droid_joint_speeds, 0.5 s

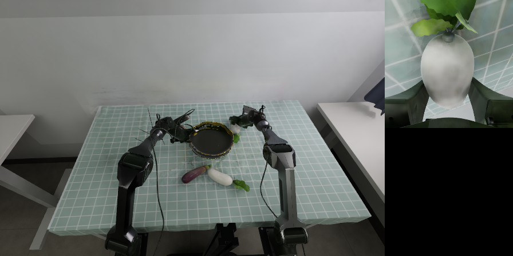R joints 2 144 -121 18 41 3, 613 -240 31, 53 20 -82, 12 94 31, 51. L joints -19 128 -103 -33 52 -11, 471 48 69, 20 -49 -85, -10 85 -51, 4. Camera -99 53 855, 64 -2 -77, -4 -100 0

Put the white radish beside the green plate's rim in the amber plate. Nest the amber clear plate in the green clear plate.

[0.00, 0.00, 0.00, 0.00, 0.00, 0.00, 0.89, 0.00, 0.02, 0.04, -0.04, -0.05, 0.05, 1.00]
